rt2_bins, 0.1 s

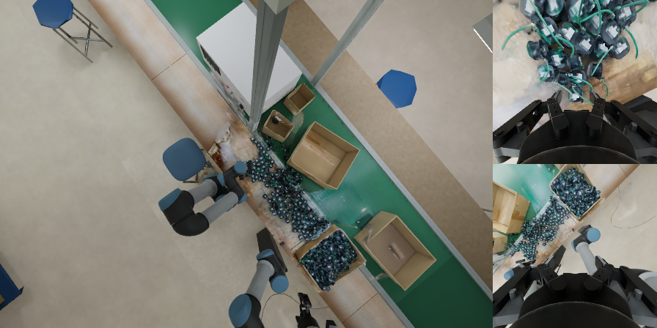R 93 -183 680, 0 0 -100, -66 -75 0, 85. L 196 426 29, -8 -4 -100, -43 -90 8, 60. Camera 222 382 1510, 3 4 -100, 82 -57 0

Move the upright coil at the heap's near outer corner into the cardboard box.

0 128 128 128 128 128 128 0 128 128 128 128 128 128 76
